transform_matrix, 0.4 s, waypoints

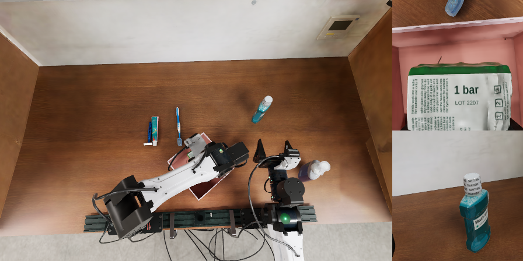R 248 -259 202, 100 -4 -8, -5 -99 -13, 95. L 215 1 147, 35 24 -90, 55 -83 -1, 50. Camera 33 17 911, 36 -1 -93, -4 -100 0
right matrix: 0.075 -0.055 0.996 0.248 -0.139 -0.989 -0.044 -0.259 0.987 -0.135 -0.082 0.202; gripper: 0.095
left matrix: 0.756 0.552 0.351 0.215 0.495 -0.833 0.245 0.001 0.428 -0.011 -0.904 0.147; gripper: 0.050

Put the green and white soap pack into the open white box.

right matrix: 0.075 -0.055 0.996 0.248 -0.139 -0.989 -0.044 -0.259 0.988 -0.135 -0.082 0.202
left matrix: 0.759 0.553 0.344 0.214 0.495 -0.833 0.247 0.002 0.423 -0.017 -0.906 0.055; gripper: 0.043
